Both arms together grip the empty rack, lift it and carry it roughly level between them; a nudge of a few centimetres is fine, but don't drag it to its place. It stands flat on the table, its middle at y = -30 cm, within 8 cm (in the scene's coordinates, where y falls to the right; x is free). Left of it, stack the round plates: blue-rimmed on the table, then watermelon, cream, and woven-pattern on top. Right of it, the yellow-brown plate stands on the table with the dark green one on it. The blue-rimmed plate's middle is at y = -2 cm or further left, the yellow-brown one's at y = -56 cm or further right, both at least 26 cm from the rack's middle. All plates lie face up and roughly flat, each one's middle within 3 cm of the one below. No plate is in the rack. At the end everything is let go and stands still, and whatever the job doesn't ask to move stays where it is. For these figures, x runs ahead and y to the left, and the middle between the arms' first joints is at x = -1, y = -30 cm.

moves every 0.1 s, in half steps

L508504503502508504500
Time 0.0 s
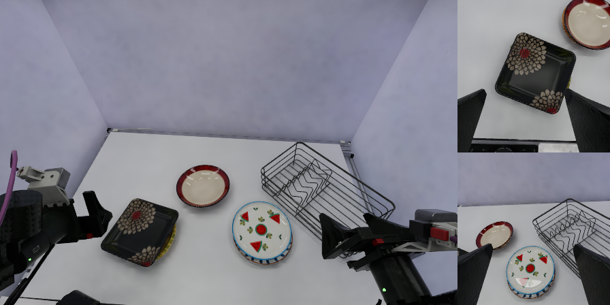C547 R554594307488497599597519512093 L416628323505553585599486503093

L517510507504516506500
L537520515511534515491
L556522526520552522491
L585524537531576532483
L604524546537592539489
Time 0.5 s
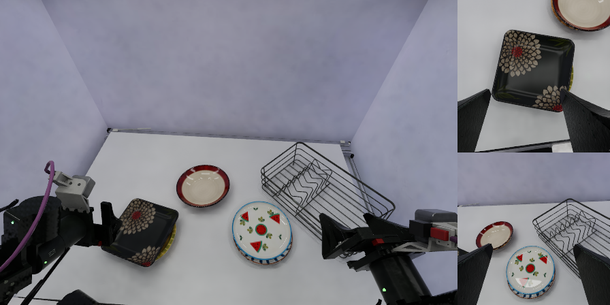C547 R554594307488497599597519512093 L423637325518553583598499479078

L618524551546602545482
L631518552552610548489
L636516549556612550482
L640518547560612551489
L642522541564612551484
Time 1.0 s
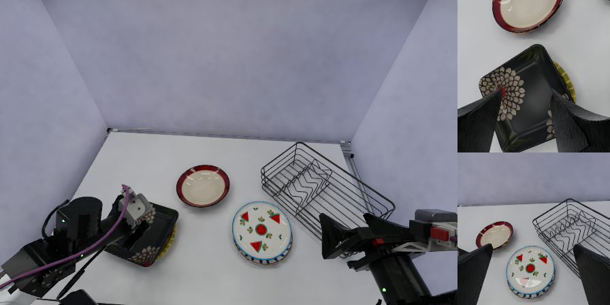C547 R554594307488497599597519512093 L444649331552550569562534429054

L643522535568612549491
L643522529572612544490
L644524525575612540495
L644530517577612536500
L643536511581614532500
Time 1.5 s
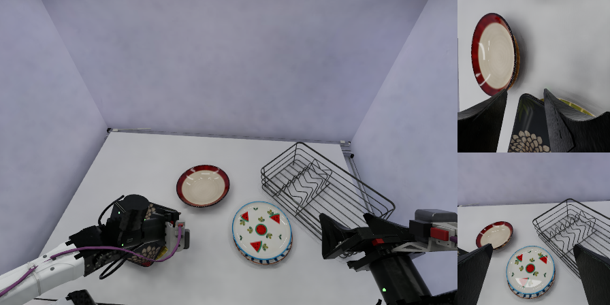C547 R554594307488497599597519512093 L467664336572556542494565424043

L645540506582614526500
L645544502582614522500
L637544501576604516500
L633534501569594509500
L619502509558576495500
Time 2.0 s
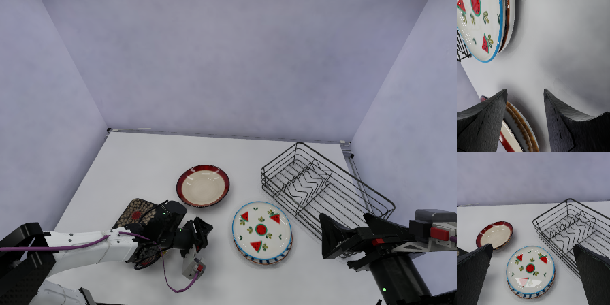C547 R554594307488497599597519512093 L487684335576564514443575467043

L605480514549560488500
L577468512535540485500
L559464507523526486500
L542464503515516487500
L534466503509512487500
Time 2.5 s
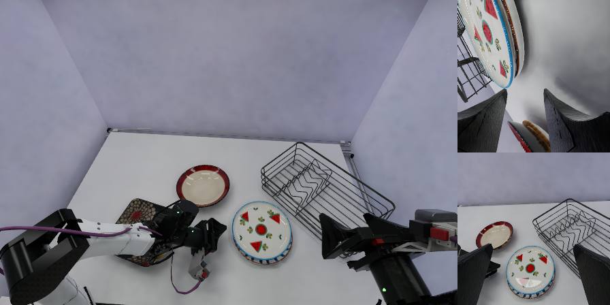C547 R554594307488497599597519512093 L496685336578561510440579489043

L528468502507510487500
L526472504505508490500
L524472502503508490500
L524474502503508490500
L524474502503508490500
L524474502503508490500
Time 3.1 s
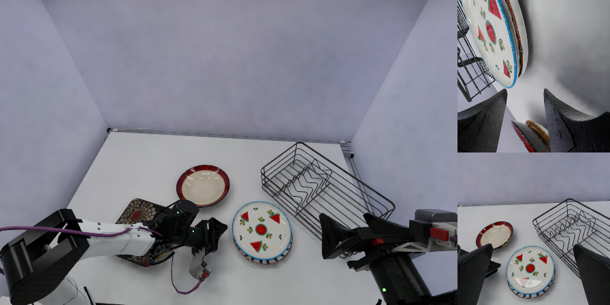C547 R554594307488497599597519512093 L496684336579560510440580490043

L524476500503508492500
L522476500503508492500
L520478500503508492500
L518480501501506492500
L516482501502506494500
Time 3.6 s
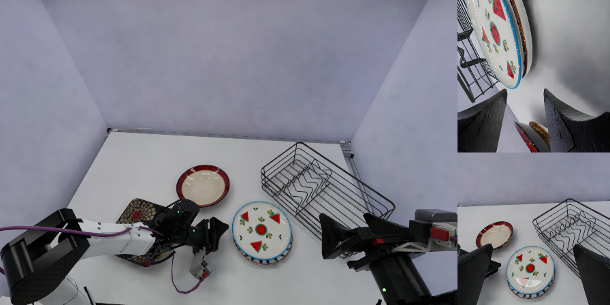C547 R554594307488497599597519512093 L497683336580559509441580492043

L516482501502506494500
L516482501502504494500
L514484501502504494500
L514484501502504494500
L514484501502504494500
L514484501502504494500
L514486501502504494500
L512486501502504496500
L512488501
L512488501
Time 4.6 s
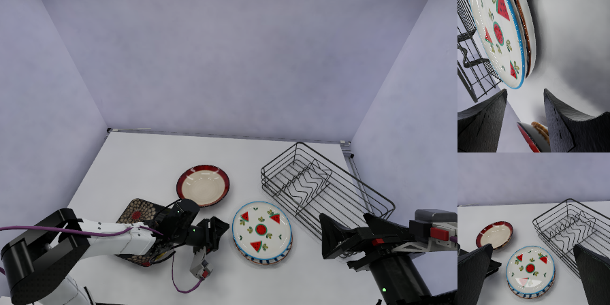C547 R554594307488497599597519512093 L498683337581558509442581492043

L510488499
L510490499
L508492499
L508492499
L508492499
L508490499
L508492499
L508492499
L506494498
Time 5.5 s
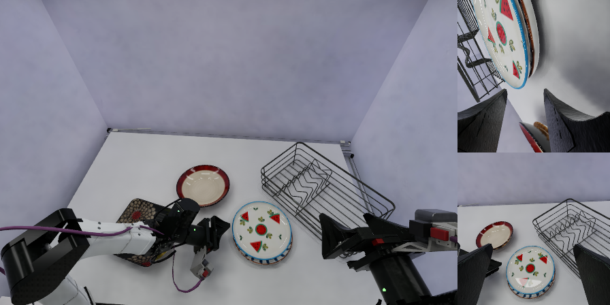C547 R554594307488497599597519512093 L498682337581558509443582493043

L506494498
L506496498
L506496498
L506496500
L504496500
L506496500
L506494500
L504494500
L510502501498500498500
L516508505498496500500
L534518503
L550522504498498498500
L553520510
L547518516502494496500
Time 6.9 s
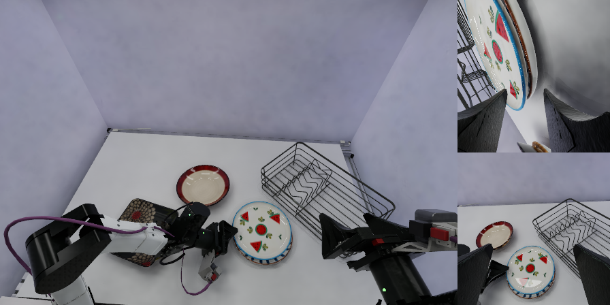C547 R554594307488497599597519512093 L505688335581559505441581493043

L542512519504492496500
L540510521504490496500
L534506519504490496500
L523508516502490498500
L507522509498492502500
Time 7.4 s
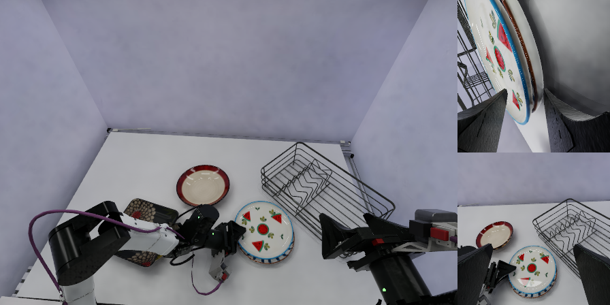C547 R554594307488497599597519512093 L512689337582556507444583494042

L496534502496494504500
L492534501496494506460
L490534499494494506460
L490526499496494506471
L488518499494494506480
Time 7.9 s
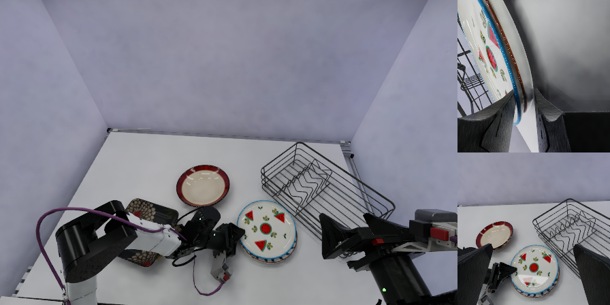C547 R554594307488497599597519512093 L513691337582556507444583495021

L488518499494494506480
L488518499494494506480
L492510499496496504490
L498502498498498502490
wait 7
L496502498
hold
L496502500
L496502500
L496502498
hold
L500496504500498496490
L507490507501496490490
L519454513508500473490
L529416516515504457490
L536366519527508440490
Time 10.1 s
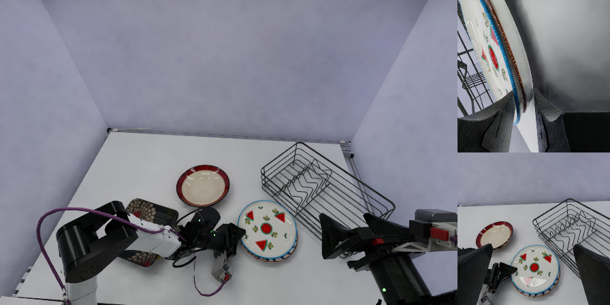C547 R554594307488497599597519512093 L513691337584554508447584493020

L544316521540512425490
L541278517548514420490
L539240517555514415490
L533206513558514417490
L529168512562514417490
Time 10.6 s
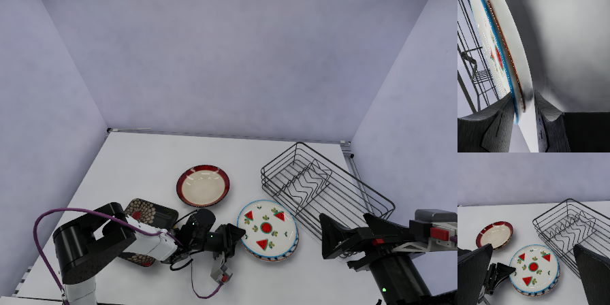C547 R554594307488497599597519512093 L513685335588546508455589492020

L523136508562514419490
L516126505560514425490
L495150514553502434490
L478176530548492442490
L448216548544474444490
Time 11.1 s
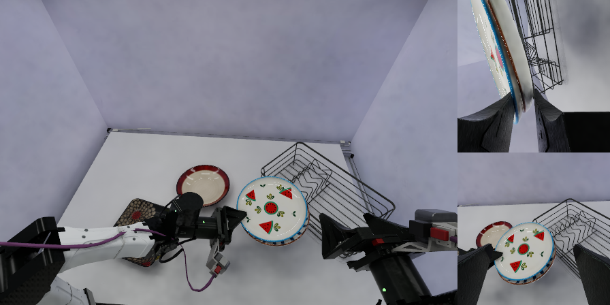C547 R554594307488497599597519512093 L512653335594533511467594498020

L421246565540458447490
L388280583538440445490
L365304595538426445490
L349328598536416445490
L344344603534410445490
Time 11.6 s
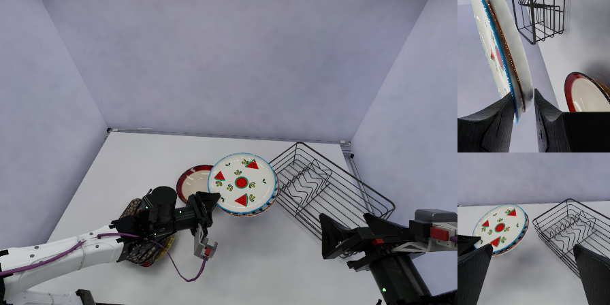C547 R554594307488497599597519512093 L491646345584532543472595484020

L348348604536406445490
L350348608538404445490
L350346612540402447490
L351344614542400446490
L351350618544400450490
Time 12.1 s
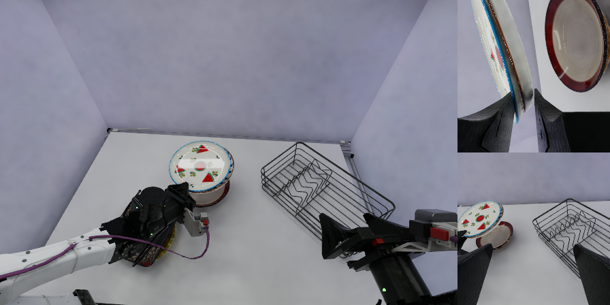C547 R554594307488497599597519512093 L466652360551536578485593466020

L351362622545398454490
L356370632545398460490
L361362638549398462490
L363350643555400465490
L361350644560400469490
